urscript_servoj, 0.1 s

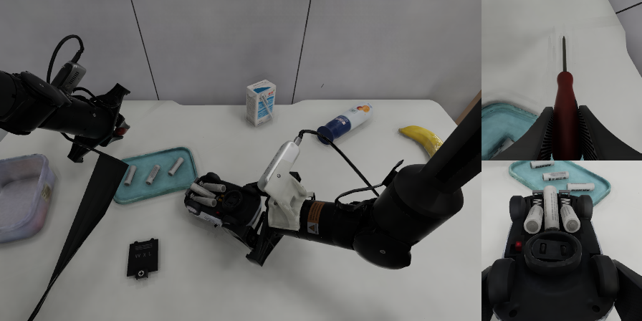R joints 39 113 -22 -18 -59 -8, 243 -24 68, 46 75 -49, 87 -48 8, 80. L joints -10 103 -50 -50 -2 -12, 425 233 92, 63 -10 -77, 59 -58 56, 19. Camera 3 -15 465, 66 -2 -75, -2 -100 1
servoj([0.6737, 1.9775, -0.3771, -0.3059, -1.0247, -0.1344]) # right
rq_move(51) # right
servoj([-0.1724, 1.7992, -0.8662, -0.8749, -0.0336, -0.2054]) # left
rq_move(206) # left

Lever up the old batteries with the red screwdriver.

rq_move(157) # right
servoj([-0.2214, 1.8695, -0.8777, -1.2019, -0.2526, 0.2628]) # left
rq_move(255) # left
